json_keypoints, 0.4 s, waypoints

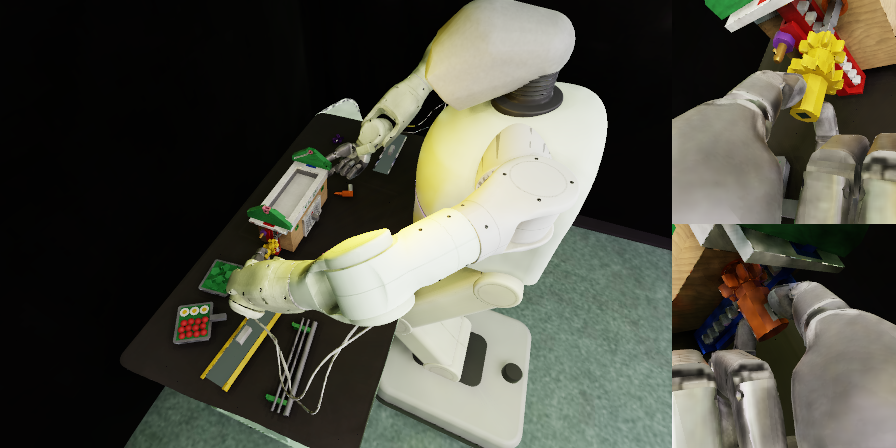R 489 -133 97, 68 73 -7, 9 1 100, 19, tips -30 -83 197, -27 -107 197, -15 -76 100, 4 -80 92, 22 -87 79. L 509 239 97, 30 -95 -10, -11 7 -99, 15, tips -30 92 191, -31 116 191, -12 79 98, 5 80 91, 24 86 80. Camera 148 690 863, 22 -61 -76, -94 -34 0
{"right": {"points": [407.8, -220.3, 105.2, 487.7, -133.0, 77.4, 491.2, -132.6, 116.4], "thumb": [-29.8, -83.2, 196.8], "index": [-26.8, -107.2, 197.2], "middle": [-15.5, -75.8, 99.6], "ring": [3.7, -80.2, 92.2], "little": [22.1, -87.1, 79.2]}, "left": {"points": [473.2, 353.3, 108.3, 507.1, 240.5, 79.3, 511.0, 238.2, 114.4], "thumb": [-30.4, 92.2, 191.1], "index": [-30.6, 115.7, 191.5], "middle": [-12.2, 79.2, 97.7], "ring": [5.3, 80.2, 91.3], "little": [24.5, 85.7, 80.5]}}

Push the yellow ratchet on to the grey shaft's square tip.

{"right": {"points": [406.6, -220.2, 104.9, 487.8, -133.3, 84.8, 489.9, -133.1, 109.3], "thumb": [-29.9, -82.8, 197.0], "index": [-26.8, -107.3, 197.2], "little": [22.0, -87.3, 79.1]}, "left": {"points": [473.5, 347.1, 109.3, 507.4, 233.5, 88.0, 509.5, 232.2, 107.9], "thumb": [-30.5, 92.0, 191.2], "index": [-30.6, 115.6, 191.5], "middle": [-12.3, 79.3, 97.6], "ring": [5.3, 80.3, 91.1]}}
